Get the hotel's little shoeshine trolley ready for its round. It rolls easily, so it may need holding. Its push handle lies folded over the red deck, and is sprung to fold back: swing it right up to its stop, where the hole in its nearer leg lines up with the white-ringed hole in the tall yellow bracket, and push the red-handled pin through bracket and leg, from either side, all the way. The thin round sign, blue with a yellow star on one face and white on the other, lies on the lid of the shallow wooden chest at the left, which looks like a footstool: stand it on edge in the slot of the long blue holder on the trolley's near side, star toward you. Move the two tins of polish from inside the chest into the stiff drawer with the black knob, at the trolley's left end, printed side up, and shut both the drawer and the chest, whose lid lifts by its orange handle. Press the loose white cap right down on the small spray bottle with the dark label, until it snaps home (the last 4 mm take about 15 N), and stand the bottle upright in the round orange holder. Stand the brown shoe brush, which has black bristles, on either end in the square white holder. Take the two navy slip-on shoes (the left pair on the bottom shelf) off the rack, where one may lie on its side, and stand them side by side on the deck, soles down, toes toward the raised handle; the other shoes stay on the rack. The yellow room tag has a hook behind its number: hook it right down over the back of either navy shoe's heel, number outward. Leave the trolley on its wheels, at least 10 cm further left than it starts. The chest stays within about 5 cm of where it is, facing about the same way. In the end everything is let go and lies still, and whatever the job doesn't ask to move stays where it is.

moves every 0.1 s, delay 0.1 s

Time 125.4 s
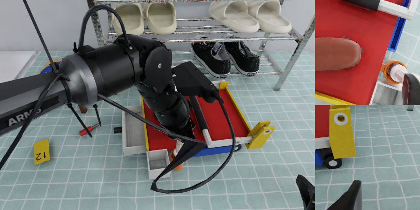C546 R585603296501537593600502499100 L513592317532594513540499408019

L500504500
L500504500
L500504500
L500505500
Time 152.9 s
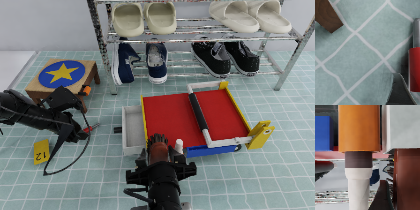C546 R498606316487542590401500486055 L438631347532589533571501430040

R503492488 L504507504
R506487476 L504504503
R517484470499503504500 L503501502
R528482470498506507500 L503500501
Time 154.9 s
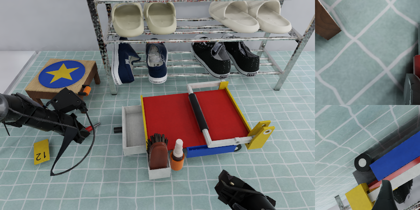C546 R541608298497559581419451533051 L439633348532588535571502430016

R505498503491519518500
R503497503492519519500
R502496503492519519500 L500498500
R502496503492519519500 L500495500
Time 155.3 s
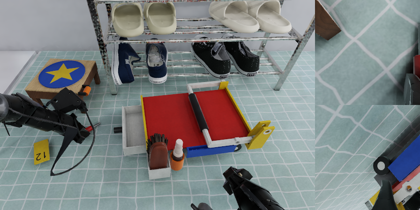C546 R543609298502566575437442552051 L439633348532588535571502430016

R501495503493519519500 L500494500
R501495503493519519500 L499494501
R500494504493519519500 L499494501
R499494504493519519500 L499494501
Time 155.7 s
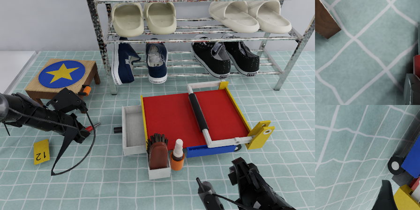C546 R545609299505572569460438567051 L439633348532588534572501431016

R498493504494519519500 L499494501
R497492504494519519500 L499494501
R496491504495519520500 L499494501
R496490504495519520500 L499494501
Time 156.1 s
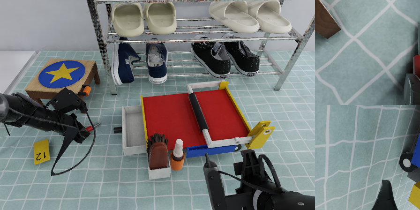C546 R545608300506577564486438577051 L439633348532588534572501431016

R496489505495519520500 L499494501
R495488505495518520500 L499494501
R495487506496518520500 L499494502
R494487506496519521500 L499495502
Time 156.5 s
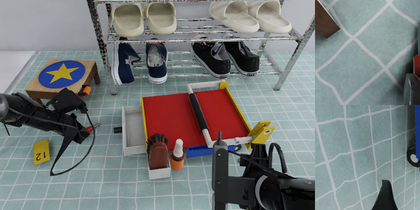C546 R545607301504581558513442580051 L439633347532589534571501430016

R494486507496519521500 L499496503
R493485508497519521500 L499496503
R491486510497519519500 L499496503
R488487511497520519500 L499496503
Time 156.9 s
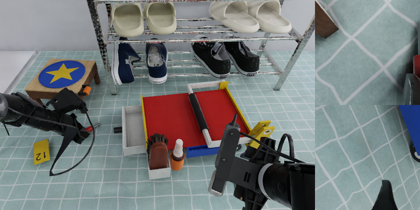C546 R544605303501584554540450577051 L439632347532589533571501430016

R487489512497520518500 L499496503
R486491513497521517500 L499496503
R486493514497521516500 L499497503
R486493515497521517500 L499498503
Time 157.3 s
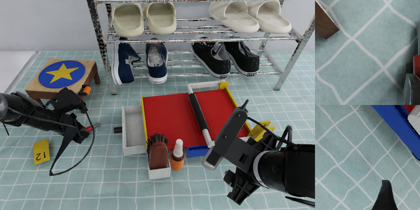C546 R541603306499586552564461566051 L439632347532589534571501430016

R486493516497521517500 L499498502
R486493516497521516500 L499498502
R486493517498521516500 L499498502
R487493518498521516500 L499499502
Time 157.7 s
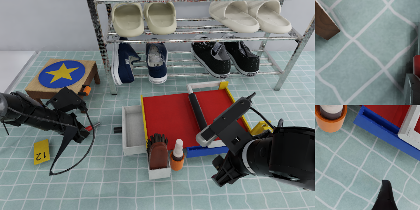C546 R538603310498587549582474550051 L439632347532589534571501430016

R485492528498521516500 L499499502
R484492537498521516500 L499499502
R487493529499514512500 L499499502
R490494529501511510500 L499499502
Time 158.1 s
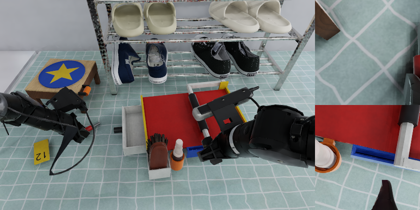C546 R534603319497588548594487531051 L439632347532589534571501430015

R491494529501509509500 L499499502
R491494531501508509500
R492494528501507508500
R493493524502506507500
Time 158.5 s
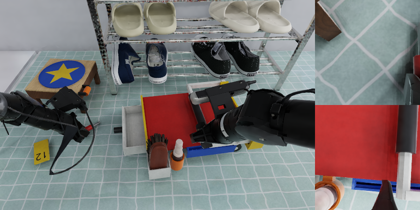C546 R532604328495588548597493522051 L439632348532588534571502430015

R494493518502504505500
R495493516502504505500
R496493515502503504500
R497492515502503505500
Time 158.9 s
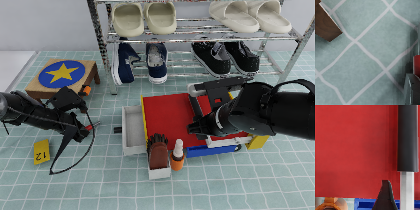C546 R531604331495588548598495519051 L439631348532588534571502430015

R497492515502503505500
R497492515501503505500
R496493515501503504500
R497493511502502504500
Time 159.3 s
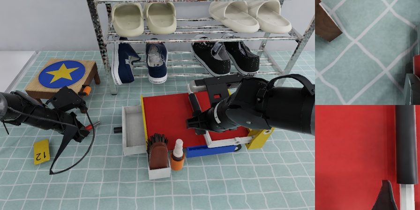C546 R531604334495588548599497515051 L439631348532588534571502430015

R497492508502501503500
R498492506502501503500
R499492506
R498492506
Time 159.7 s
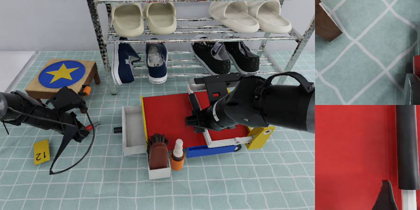C546 R530604335495587548599498515051 L439631348532588534571502430016

R498492506
R499492506
R498492506
R498492506
R498492506
R499492506
R499492506
R499493505
R498494504
R498494504
R498494504
R498494504
R498494504
R498494504
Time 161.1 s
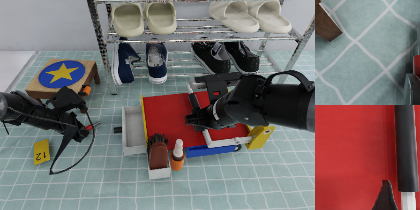C546 R530604336494587549599499514051 L439631348532588534571502430016

R499495503
R499496502
R499497502
R499496502
R499496502
R499496502
R499497502
R500497502
R500497502
R500497501
R499497501
R499497501
R499497501
R500498501
R500498501
R500498501
R500498501
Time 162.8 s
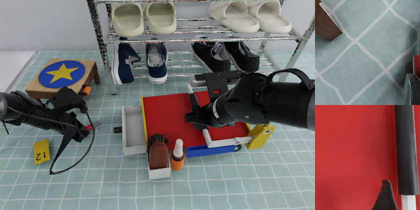C546 R530603336494587549599499514051 L439631348532588534571502430016

R500498500
R500498501
R499508507
R498518512
R497522514
R498522514
R500518511
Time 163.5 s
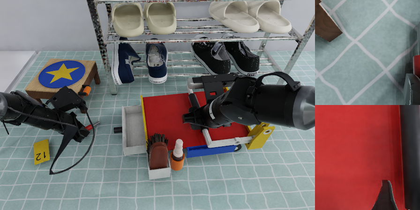C546 R529610340493587549599500514051 L439631348532588534571502430016

R500515509
R501510507
R501507505
R501504503
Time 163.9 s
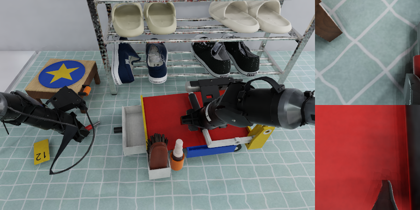C546 R529613342493587549599500514051 L439631348532588534571502430016

R501502502
R501501501500499499460
R501501501500499499460
R502501501500500499464
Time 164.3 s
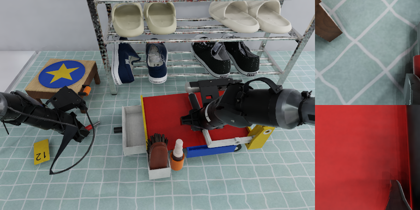C546 R529613343493587549599500514022 L439631348532588534571502430016

R500500501500499499479
R500500501501499499479
R500500501501499499478
R500486502501499500490
R501471503503499501490
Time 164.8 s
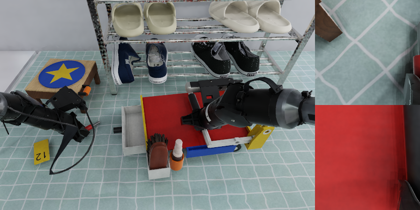C546 R529613343493587549599500514022 L439631348532588534571502430016

R504459504503499501490
R507451506504499502490
R512448506505499502490
R517448507505499502490
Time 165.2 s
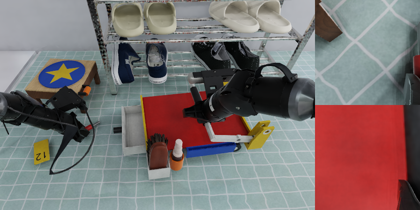C546 R531603343493587549599500514022 L439631348532588534571502430016

R522450508505499501490
R527452508505499501490
R532456509505499501490
R535460509505499501490
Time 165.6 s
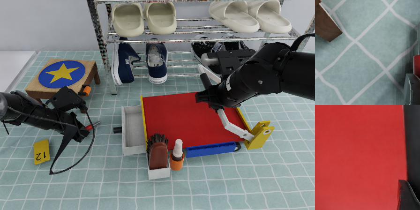C546 R538592344492587549599501514022 L439631348532588534571502430016

R539466510504500500490
R541470510504500499490
R543479510503500499490
R542487508
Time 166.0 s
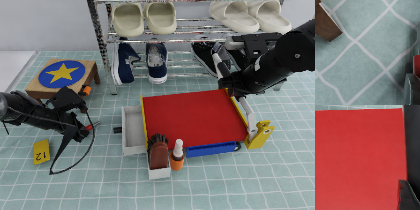C546 R551585346492587549599500514022 L439631348532588534571502430016

R530491507
R526497505502500499490
R523500504501500499490
R523503503
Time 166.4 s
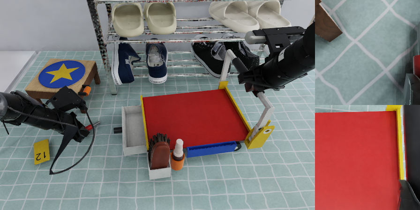C546 R560583347493587549599500515022 L439631348532588534571502430016

R516503502
R513503502500500500490
R512503501
R512504501
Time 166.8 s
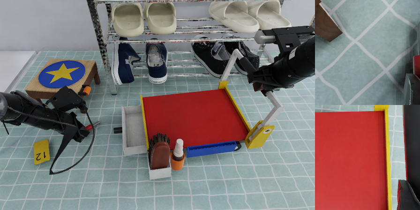C546 R564584348493587549599500515022 L439631348532588534571502430016

R512504501
R511504500
R510503500
R509503500
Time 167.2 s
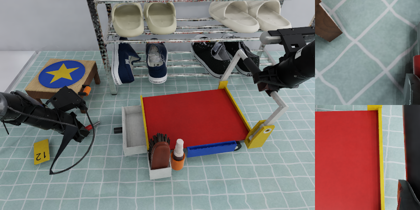C546 R567584349492587549599500515022 L439631348532588534571502430016

R510503500
R510503500
R509503500
R508503500500501498514
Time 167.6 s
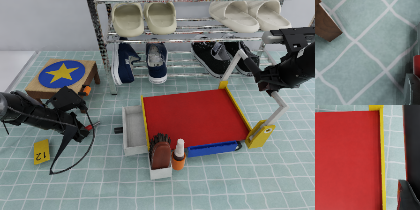C546 R567584349491587549599501515022 L439631348532588534571502430016

R507503500
R507503500
R505503499500501499492
R505503499500500499491
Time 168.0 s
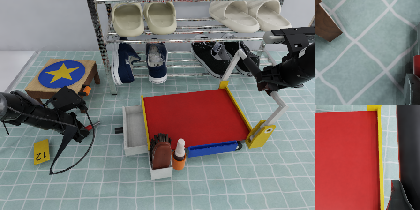C546 R568585349492587549599501515031 L439631348532588534571502430016

R504502499500500499494
R504502499
R504502499
R504502499
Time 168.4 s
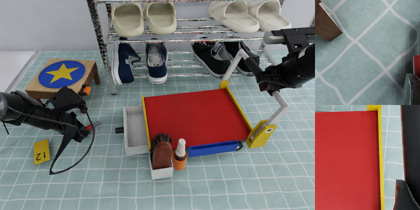C546 R568585349492587549599501515026 L439631348532588534571502430016

R504502499
R504502499
R503501499
R502501499
hold
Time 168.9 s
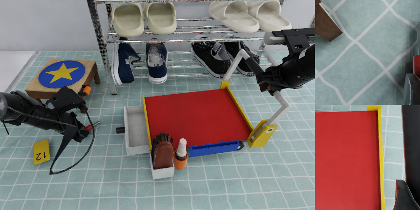C546 R569585349492587549599501515026 L439631348532588534571502430016

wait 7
L500487500
L501474500
L511462499500497500490
L520456498500495500490
